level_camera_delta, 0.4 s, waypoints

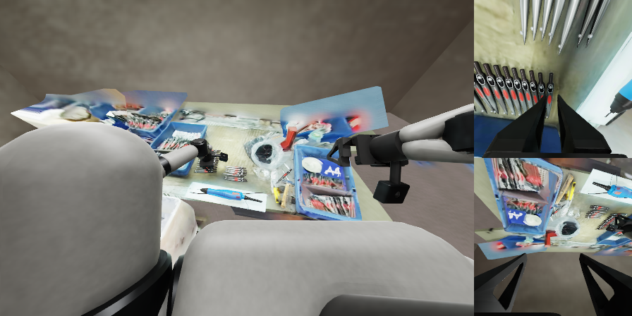R 305 263 256, -2 83 56, -100 -2 -1, 89. L -154 583 471, 0 100 1, 7 1 -100, 19. Base. Camera 621, 0 72 69, 100 0 0

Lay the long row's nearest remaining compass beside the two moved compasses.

L490509498499499501501 B500500500
